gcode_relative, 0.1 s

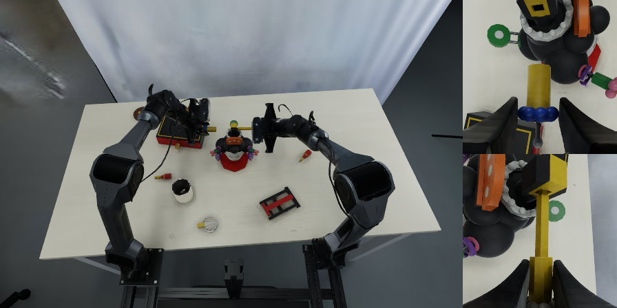R 402 -109 186, 54 44 -71, 81 -4 59, 18. L 414 75 184, 18 -51 -84, -97 5 -24, 32. Camera -161 4 934, 53 -2 -85, -5 -100 -1

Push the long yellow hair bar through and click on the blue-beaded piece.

T1 G91 G1 X-0.3 Y3.8 Z0.1 A0.0 B0.0 C0.0 S3.3
T2 G91 G1 X0.0 Y0.0 Z0.0 A0.0 B0.0 C0.0 S20.0
